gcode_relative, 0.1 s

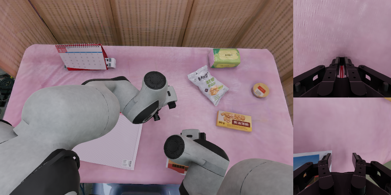R 291 -250 34, -2 -51 -86, -2 -86 51, 45. L 488 -26 26, 0 -2 -100, -95 -31 0, 10. Camera 230 -8 850, 37 2 -93, 7 -100 0

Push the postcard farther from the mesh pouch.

T1 G91 G1 X-1.4 Y2.9 Z0.5 A0.1 B-0.1 C-0.3 S45.0
T2 G91 G1 X12.4 Y-5.8 Z0.5 A-0.1 B0.1 C0.8 S0.0
